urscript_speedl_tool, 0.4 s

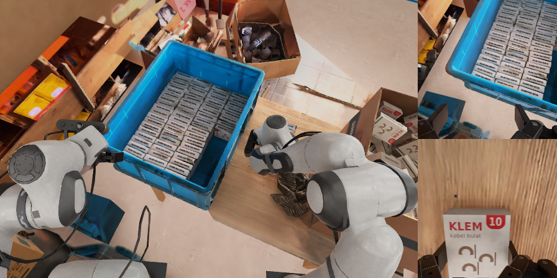R 271 1141 477, 8 100 -4, 36 0 93, 76. L -313 761 350, 3 88 47, 100 1 -8, 88. Camera 1152, 1 88 47, 100 -1 0

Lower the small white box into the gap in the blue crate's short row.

speedl(in_tool([-0.019, 0.000, -0.218, 0.00, 0.00, -0.01]), a=5) # right
rq_move(152) # right
speedl(in_tool([0.000, 0.000, 0.000, 0.00, 0.00, 0.00]), a=5) # left
rq_move(0) # left
